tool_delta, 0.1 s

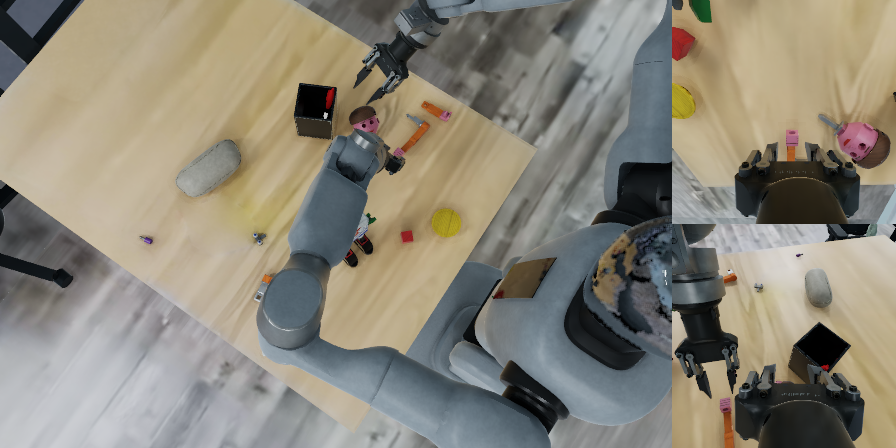R 42 1163 558, -54 78 -32, -57 -6 82, 44. L 120 1284 461, 36 87 35, -76 5 65, 39. Camera 1356, -1 97 22, 100 1 0

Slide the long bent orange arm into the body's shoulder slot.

R517489525503500499501 L500500500500500500501
